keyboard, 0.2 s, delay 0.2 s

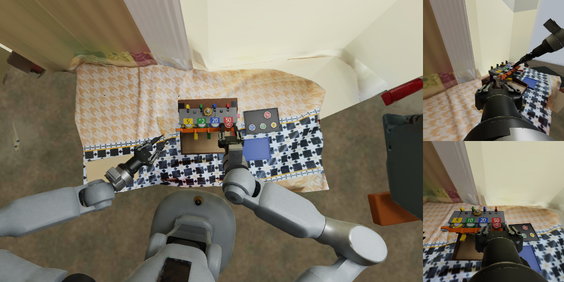R 66 898 157, -3 68 73, 100 0 4, 37. L -181 893 105, 65 35 68, 72 0 -69, 23. Camera 1082, 0 99 11, 100 0 0

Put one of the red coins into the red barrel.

R> s8 L> x1
